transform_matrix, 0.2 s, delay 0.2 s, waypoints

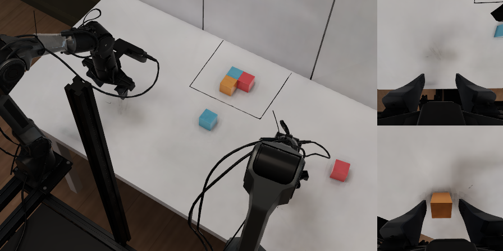R 263 -264 29, -2 0 -100, 61 -79 -1, 73. L 255 243 135, 7 -1 -100, -2 -100 1, 72. Camera -371 -396 1270, 47 29 -84, 53 -85 0
right matrix: 0.793 0.609 -0.019 0.263 0.609 -0.793 -0.002 -0.264 -0.017 -0.010 -1.000 0.029; gripper: 0.073
left matrix: 0.998 -0.024 0.066 0.255 -0.024 -1.000 -0.013 0.243 0.067 0.012 -0.998 0.135; gripper: 0.072

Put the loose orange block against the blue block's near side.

right matrix: 0.803 0.596 -0.016 0.259 0.596 -0.803 0.000 -0.265 -0.013 -0.009 -1.000 0.023; gripper: 0.072
left matrix: 0.998 -0.025 0.051 0.255 -0.024 -1.000 -0.019 0.244 0.051 0.018 -0.999 0.135; gripper: 0.071
